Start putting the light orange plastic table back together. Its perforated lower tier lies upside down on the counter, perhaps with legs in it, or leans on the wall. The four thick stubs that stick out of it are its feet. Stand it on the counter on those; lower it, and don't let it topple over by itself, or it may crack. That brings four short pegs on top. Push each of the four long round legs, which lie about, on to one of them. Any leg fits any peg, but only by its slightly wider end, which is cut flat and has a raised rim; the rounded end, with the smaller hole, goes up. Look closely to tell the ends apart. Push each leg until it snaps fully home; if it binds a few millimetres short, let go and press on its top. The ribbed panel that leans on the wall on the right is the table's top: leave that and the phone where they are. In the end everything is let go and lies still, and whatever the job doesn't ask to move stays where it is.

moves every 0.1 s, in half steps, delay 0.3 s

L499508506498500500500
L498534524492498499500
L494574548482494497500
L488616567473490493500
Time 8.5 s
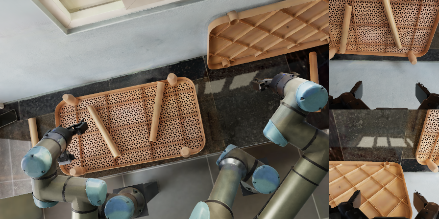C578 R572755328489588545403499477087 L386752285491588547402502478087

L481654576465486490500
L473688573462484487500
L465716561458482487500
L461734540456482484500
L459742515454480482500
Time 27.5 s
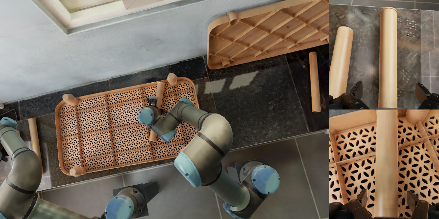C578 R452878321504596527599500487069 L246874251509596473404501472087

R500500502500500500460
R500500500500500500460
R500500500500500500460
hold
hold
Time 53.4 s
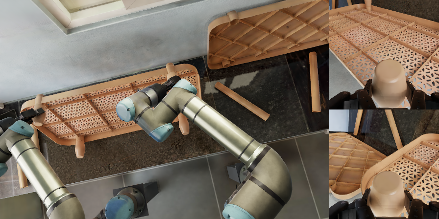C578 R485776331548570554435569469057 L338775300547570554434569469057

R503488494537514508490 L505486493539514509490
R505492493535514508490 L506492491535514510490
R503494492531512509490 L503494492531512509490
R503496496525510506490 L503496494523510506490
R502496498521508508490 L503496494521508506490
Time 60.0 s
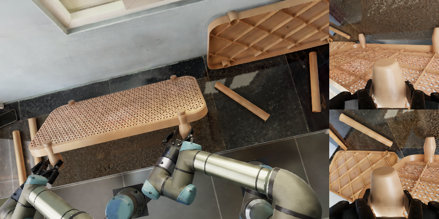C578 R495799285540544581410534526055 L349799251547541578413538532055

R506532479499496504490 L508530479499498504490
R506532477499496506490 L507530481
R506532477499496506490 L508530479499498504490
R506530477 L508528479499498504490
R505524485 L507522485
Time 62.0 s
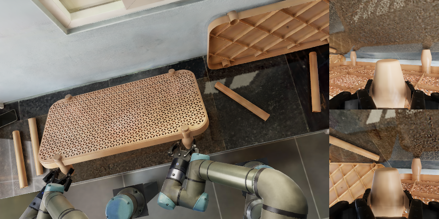C578 R497822275526546585404520519056 L351823242536544582407524528055

R504532499 L504528501
R504532499502502500490 L504528501502500500490
R502532500 L504530503
R502538500500500502490 L504534503502500502490
R504538501500500502490 L504534503
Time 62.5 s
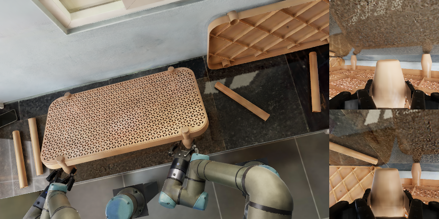C578 R496830276526545585404518520056 L350830242536543583407521529056

R504538501 L506534503502502502490
R504538503502502500490 L504534503
R504538503 L504534503502502500490
R504530503502500500490 L504528503
R504530501500500502490 L504528503502500500490
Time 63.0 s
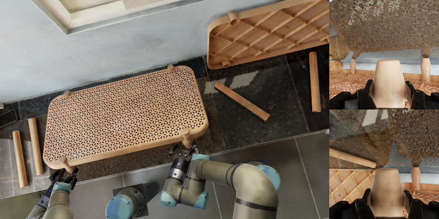C578 R496837276525545586403516521056 L350837243535543583406518530056

R504532501 L506530503
R504536501502502500490 L504534503502500500490
R504536503 L504534503502502500490
R504536503504500501490 L504534503
R502536502 L504534503502502502490
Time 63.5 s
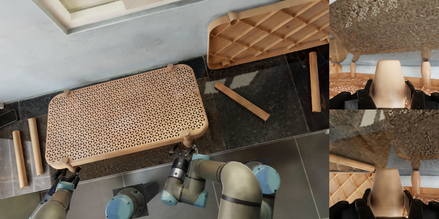C578 R496844277525544586403513521056 L350844243535542584406516531056

R502536502502500502490 L504534503
R504530501 L504526503502500500490
R504528501502502500490 L504526503502500500490
R504530501502502500490 L504528503504500501490
R502536502502500500490 L504534503
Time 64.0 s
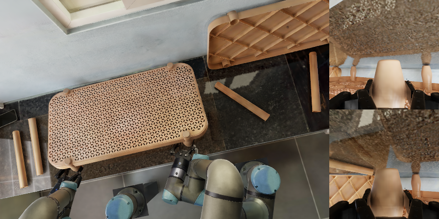C578 R496851277524542587403511522056 L350851244535541584406513532056

R502536502502500502490 L504534503504500501490
R502536502 L504534503
R504536501504500501490 L504534503504500501490
R502536502 L504534503
R502528500502500500490 L504526503502502500490
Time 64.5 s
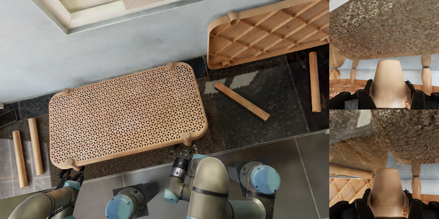C578 R496857278524541588403509523056 L350857245534540585406511533056

R502528500502500500490 L502526502502502500490
R502528500 L504526503
R502530502504500501490 L504528503502500500490
R502526500 L502524502502500500490
R502524500502500502490 L504522503
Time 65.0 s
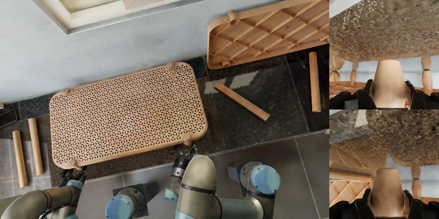C578 R496864279524538589403507523056 L350864245534538586406508534056

R502522500 L502520500502500500490
R502522500 L504520501
R502520500502500500490 L502518500
R502518500 L502516502502500500490
R502516500 L504514503
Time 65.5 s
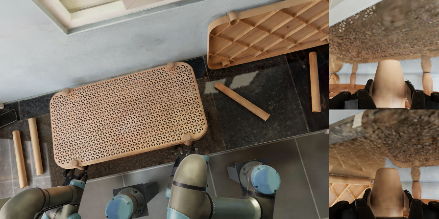C578 R496869279523537590403505523056 L350869246533537587406506534056

R502514500 L504512503
R502512500 L502510500
R502512500 L502510500
R504512501500500500490 L504510501502500498490
R504512501 L504510501
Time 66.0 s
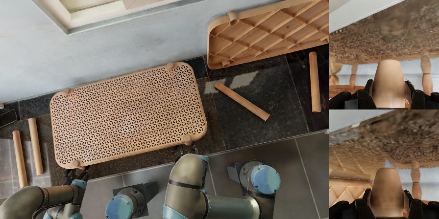C578 R496872279523536590403504523056 L350872246533536587406504534056

R504508501 L504506501
R502506500 L502506500
R502508500 L502506500
R502508498 L502508500
R502508498502500498490 L504506499
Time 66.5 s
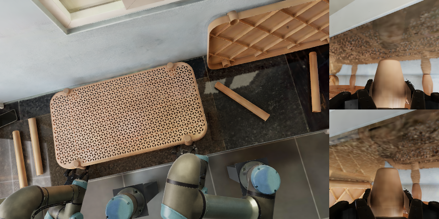C578 R496873279523536590403503523056 L350874246533535588406504534055

R504508499 L504506499
R504508499 L504508499
R502510498 L504508501
R502510498 L502508500
R502510498 L502508500
